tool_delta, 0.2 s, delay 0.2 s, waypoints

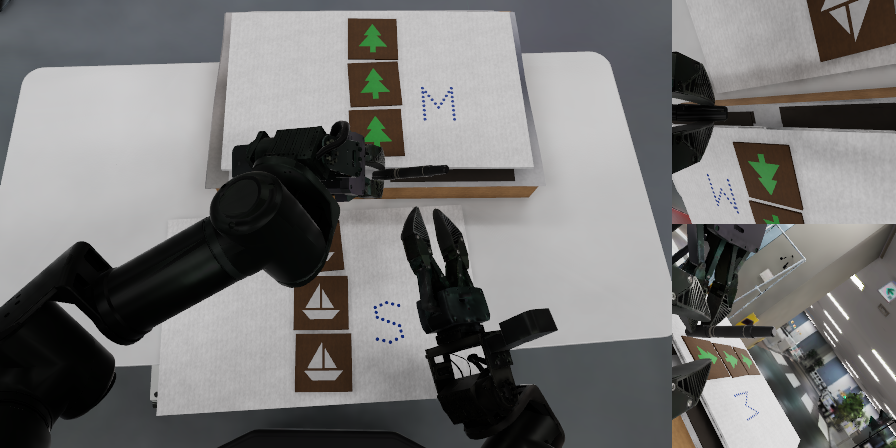R 133 681 276, -19 0 98, 81 57 16, 37. L 74 710 354, 47 82 31, 1 -36 93, 16. Camera 867, 1 93 36, 100 -1 0

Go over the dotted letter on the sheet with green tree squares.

R494491542499500502501 L500500500501501501484
